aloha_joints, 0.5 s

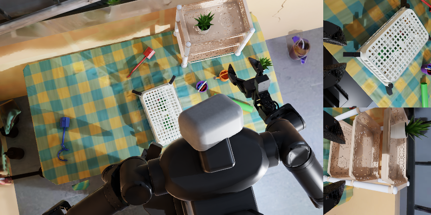R joints 47 -25 -4 -137 -23 17 -9, 361 -261 226, 91 9 -41, 9 -100 0, 76. L joints 51 66 -26 -147 38 35 34, 89 157 108, 37 -29 -88, -63 -78 0, 35. Camera 19 146 1798, 15 -4 -99, -24 -97 0
[0.896, 1.152, -0.450, -2.565, 0.665, 0.614, 0.599, 0.38, 0.816, -0.440, -0.071, -2.391, -0.408, 0.288, -0.163, 0.82]

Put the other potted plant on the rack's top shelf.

[0.896, 1.152, -0.450, -2.565, 0.665, 0.614, 0.599, 0.39, 0.767, -0.332, -0.101, -1.886, -0.369, -0.105, -0.014, 0.82]
